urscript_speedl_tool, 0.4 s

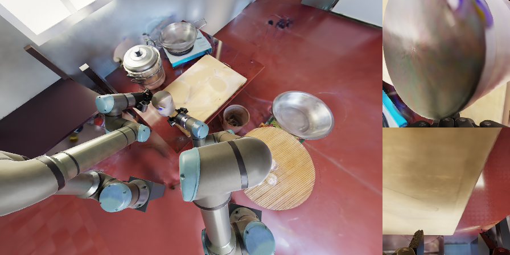R -201 766 404, -62 52 59, -69 0 -72, 60. L -302 680 479, 38 72 58, -51 69 -52, 0. Camera 1029, -9 93 37, 99 10 0

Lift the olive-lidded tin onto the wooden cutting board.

speedl(in_tool([0.057, -0.169, -0.027, 0.05, 0.00, 0.03]), a=5) # right
rq_move(82) # right
speedl(in_tool([0.066, -0.103, 0.144, 0.00, 0.04, 0.04]), a=5) # left
rq_move(255) # left
